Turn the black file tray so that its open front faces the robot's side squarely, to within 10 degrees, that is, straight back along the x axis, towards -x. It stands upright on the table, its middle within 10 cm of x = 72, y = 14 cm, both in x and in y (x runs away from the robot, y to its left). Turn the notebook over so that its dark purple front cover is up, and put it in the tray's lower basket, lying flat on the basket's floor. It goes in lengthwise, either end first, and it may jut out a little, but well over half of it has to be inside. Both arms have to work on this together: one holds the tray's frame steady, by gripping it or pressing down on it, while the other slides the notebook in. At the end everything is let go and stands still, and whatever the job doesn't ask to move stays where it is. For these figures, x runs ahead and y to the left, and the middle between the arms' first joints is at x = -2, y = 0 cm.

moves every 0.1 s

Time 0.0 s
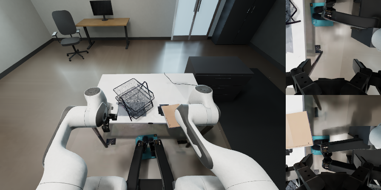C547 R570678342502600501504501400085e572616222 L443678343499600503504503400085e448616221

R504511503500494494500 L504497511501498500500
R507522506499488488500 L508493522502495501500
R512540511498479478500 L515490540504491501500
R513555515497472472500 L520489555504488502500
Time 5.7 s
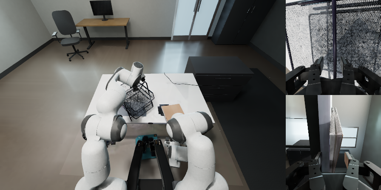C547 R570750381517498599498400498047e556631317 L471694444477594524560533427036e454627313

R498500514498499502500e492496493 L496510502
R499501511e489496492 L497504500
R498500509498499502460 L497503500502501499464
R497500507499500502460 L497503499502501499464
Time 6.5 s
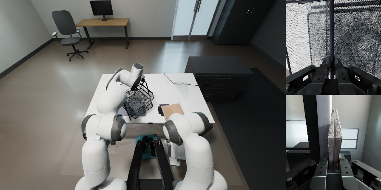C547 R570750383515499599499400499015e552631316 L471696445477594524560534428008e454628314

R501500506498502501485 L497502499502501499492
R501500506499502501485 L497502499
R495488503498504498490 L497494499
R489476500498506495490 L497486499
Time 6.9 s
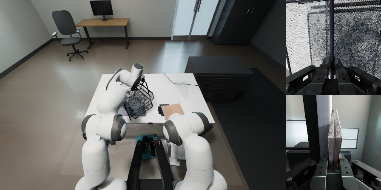C547 R570750383515499599499400499015e551631316 L471696445477594524560534428008e454628314

R479456493497509486490 L497478499
R469437487497511478490 L497471499
R464423479495511470490 L498468499502504499492
R463416472494511465490 L498464500502507499492
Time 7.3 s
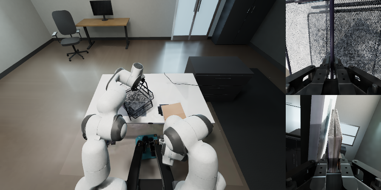C547 R563742380526500597479402505015e549623305 L471695445477594524560534428008e454628314

R468420469492509461490 L499465499502512499492
R473427468490509459490 L499467499501515498492
R478438468488508459490 L501470499501519498492
R480446469487507458490 L503473499502521497492
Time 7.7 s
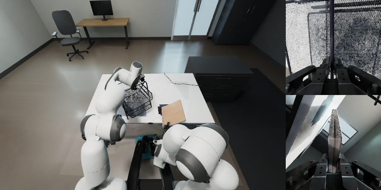C547 R552723370535497593438425522015e554611282 L470692446478594526550534420008e453627313

R479454470486506458490 L504476499502523496492
R479458471485505458490 L505479497502524496492
R477464471484504459490 L505480495502525496492
R477467472483503459490 L505479494502525497492
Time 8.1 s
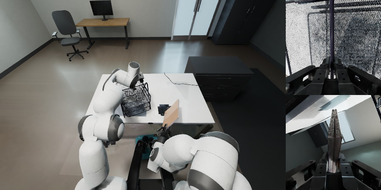C547 R547716362540497592416459535015e558608271 L471693447485594529535533412008e452626312

R476471472482502459490 L505479493502525497492
R475474472482501459490 L505478493503524497492
R474478472482499460490 L505479493503522497492
R472481473481498460490 L505480494503519497492
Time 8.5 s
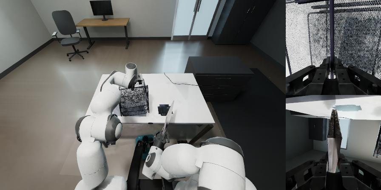C547 R539713352541499591409512541015e560607264 L472694447492595531513531406008e449625311

R469485474481496460490 L504482494503516497492
R467488475481495460490 L505484494503513497492
R462493476482492461490 L504485495504509496492
R458497477482490461490 L504487495503507496492
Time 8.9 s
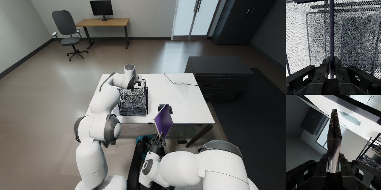C547 R532713345537502593420552530015e560607261 L472696447495595531504531405008e448625311

R453502479484487461490 L504488494503505497492
R449506480485484461490 L504490494503504497492
R444511482489480461490 L504492493503504497492
R439516484491477462490 L504495493502504497492
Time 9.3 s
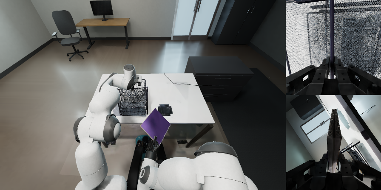C547 R518718337522507597449586505015e558607260 L472696447496594533503533406008e448625311

R432517489497472464490 L504497493502504497492
R428517493501469466490 L504499493501504498492
R432513497505469471490 L504501493501504498492
R438509499508472476490 L504503493501504498492
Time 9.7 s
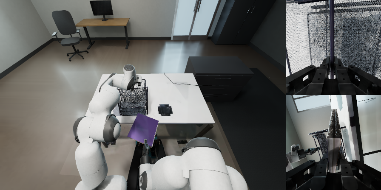C547 R500725334492506599481598492015e550609265 L472696447497594533503533406008e448624310

R447501502510476482490 L504504493501504498492
R455496505511480486490 L504505493501504498492
R464492507510485490490 L504505493500504498492
R470490508510488493490 L504505493500504498492
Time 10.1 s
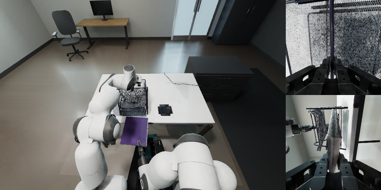C547 R489727333473503596496600496015e544612269 L472696447497594534503534406008e448624310

R477489508508491496490 L504505493500504498492
R481488508507494497490 L504505493500504498492
R486488509506496498490 L504505493500504498492
R488487509505498499490 L504505493500504498492
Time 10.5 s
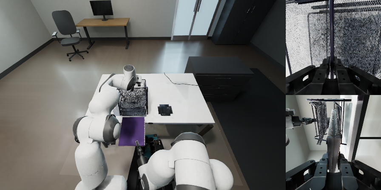C547 R486728332466500594500600500015e542613271 L472696447497594534503534406008e448624310

R490487509504499499490 L504505493500504498492
R490487509504499500490 L504505493500503498492
R490487509504499500490 L504505493499503498492
R490487509504499500490 L503505493498503498492
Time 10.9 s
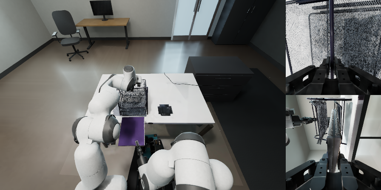C547 R485728332465500594500600500015e542613271 L472696447497593536503536407008e448623309

R491487509504500500490 L503505493498503498492
R491487509504500500490 L503505493498502498492
R491488509504500500490 L503505494498502499492
R491488509504500500490 L503505494498502499492
R492488522504500499490 L503505494498502499492
